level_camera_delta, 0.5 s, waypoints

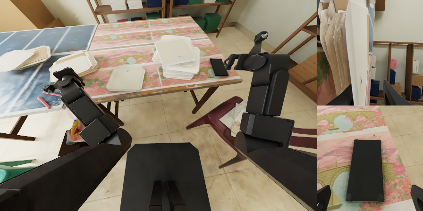R 400 306 426, 3 56 83, 100 0 -4, 99. L -480 321 385, -58 12 81, -7 -99 10, 32. Base. Camera 405, -1 88 48, 100 1 0

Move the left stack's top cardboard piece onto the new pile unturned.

R499500500498499501501 L499506502500500500468 B500500500
